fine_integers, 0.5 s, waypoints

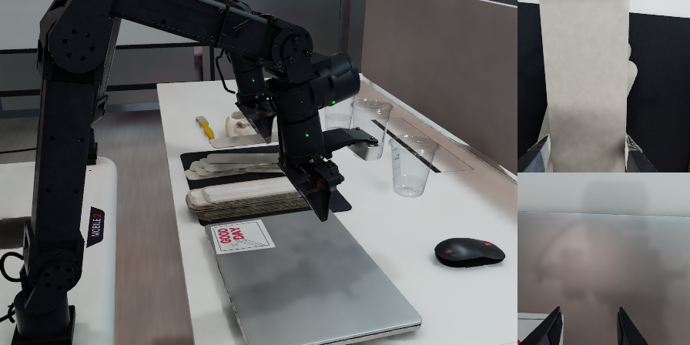R 376 -216 107, 24 1 -97, 9 -100 1, 41. L 384 176 82, 24 2 -97, 12 -99 1, 56. Camera 143 -899 475, 19 90 -40, 98 -21 0
37560,-21639,10699,-31115,-1395,-3805,4056,38352,17553,8239,-31061,-1816,-3801,5563

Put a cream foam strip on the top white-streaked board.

37555,-21652,10710,-31115,-1395,-3806,3963,36325,10415,11897,-31102,-1438,-3755,5158
